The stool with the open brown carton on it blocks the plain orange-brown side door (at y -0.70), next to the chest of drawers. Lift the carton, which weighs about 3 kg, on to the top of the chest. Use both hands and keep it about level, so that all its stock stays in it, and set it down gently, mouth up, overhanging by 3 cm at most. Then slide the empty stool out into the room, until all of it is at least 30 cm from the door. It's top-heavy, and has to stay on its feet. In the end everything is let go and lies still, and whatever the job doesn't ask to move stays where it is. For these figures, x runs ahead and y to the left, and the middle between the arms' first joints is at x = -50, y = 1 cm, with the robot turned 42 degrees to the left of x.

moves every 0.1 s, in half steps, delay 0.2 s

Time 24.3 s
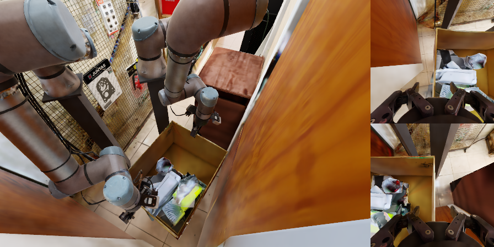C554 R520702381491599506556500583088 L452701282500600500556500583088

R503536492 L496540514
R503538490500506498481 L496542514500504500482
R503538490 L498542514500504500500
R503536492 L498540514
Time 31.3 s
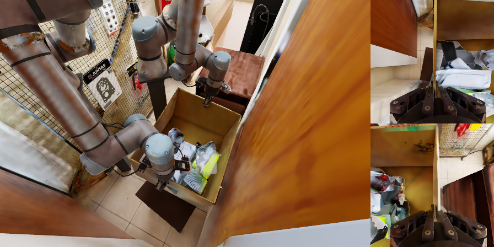C554 R534675412491599505542500591007 L484676306499600500542500591007

R519436544 L529430548
R511458527 L520450533
R509476513 L514468518
R506486505 L509480509
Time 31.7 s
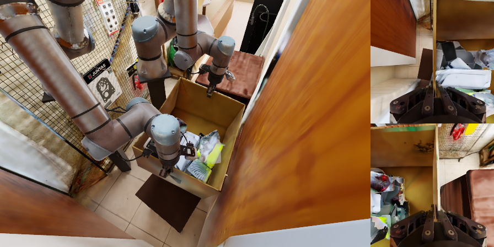C554 R536666419491599505542500591007 L488667313499600500542500591007

R504492500 L507486505
R502496498 L506490503
R502496496 L506490503
R502498496 L506490503
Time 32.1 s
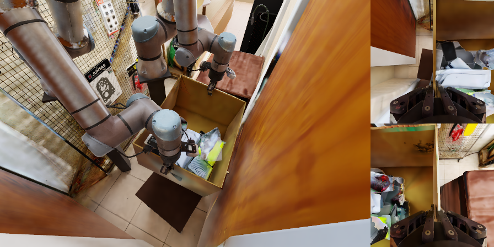C554 R537664421491599505542500591007 L488665314499600500542500591007

R502498496 L506490501
R499506490 L503500494
R496516483 L499510488
R493526477 L496520481
R493526477 L496522479
R489528475 L494526479
R489530473 L495526477
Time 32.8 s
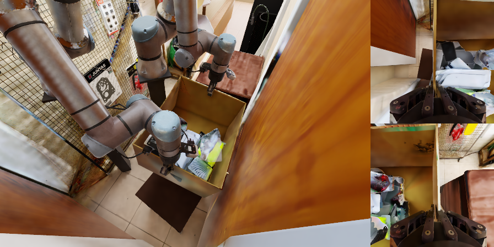C554 R537665420491599505542499591007 L488666314499600500542500591007

R487534470 L493530475
R487536470 L493532473
R486538468 L491534471
R487534472 L493530475
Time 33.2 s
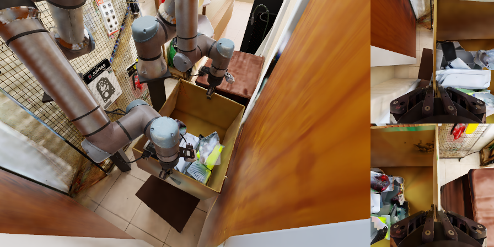C554 R536669417491599505542499591007 L487670311499600500542500591007

R487534470 L493530475
R487534470 L493530475
R487536470 L493532473
R488536468 L493534471
